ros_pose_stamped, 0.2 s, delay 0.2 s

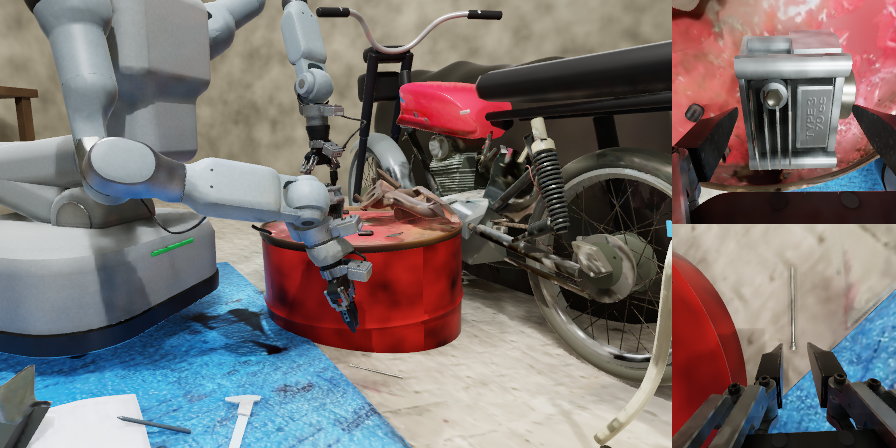R 481 3 -146, 30 15 -94, -2 -99 -16, 22. L 294 353 99, 5 3 -100, -48 -88 -5, 90. Camera 723 -948 267, -28 94 -19, 96 29 0
right_pose: {position: {x: 0.4808, y: 0.0026, z: -0.1455}, orientation: {x: -0.985, y: 0.023, z: -0.151, w: 0.079}}
right_gripper: {position: 0.0217}
left_pose: {position: {x: 0.2939, y: 0.3531, z: 0.0986}, orientation: {x: -0.968, y: 0.249, z: -0.022, w: 0.022}}
left_gripper: {position: 0.0900}

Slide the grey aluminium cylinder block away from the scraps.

right_pose: {position: {x: 0.4864, y: 0.0085, z: -0.1898}, orientation: {x: -0.986, y: 0.033, z: -0.151, w: 0.057}}
right_gripper: {position: 0.0206}
left_pose: {position: {x: 0.2957, y: 0.3534, z: 0.0950}, orientation: {x: -0.968, y: 0.249, z: -0.022, w: 0.022}}
left_gripper: {position: 0.0386}
